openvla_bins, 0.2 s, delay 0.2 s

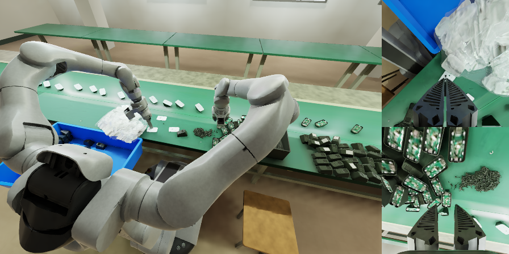R 194 -49 979, 17 27 95, -98 -1 18, 55. L -266 0 998, 12 63 76, -54 -60 59, 1. Camera 751, 1 -70 -71

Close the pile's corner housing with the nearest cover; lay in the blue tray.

128 128 128 128 128 128 118 128 128 128 128 128 128 0
